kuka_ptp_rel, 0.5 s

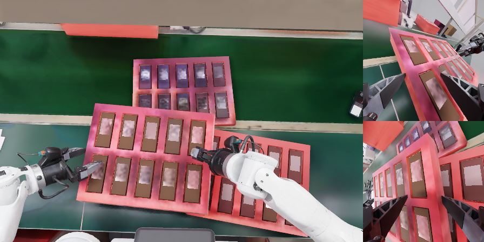R joints -84 -32 65 -142 135 18 -69, 296 -76 160, 35 46 -82, -16 -83 -54, 80. L joints 147 -35 -129 -110 -57 26 -52, 289 291 146, 47 -73 -49, -57 -68 47, 80. Camera 97 -10 1067, 34 1 -94, 3 -100 0

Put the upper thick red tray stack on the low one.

R: PTP_REL {A1 -24.49, A2 19.72, A3 23.88, A4 1.46, A5 4.84, A6 1.52, A7 20.93}
L: PTP_REL {A1 -5.06, A2 -0.45, A3 7.15, A4 -6.24, A5 -0.77, A6 2.94, A7 7.17}
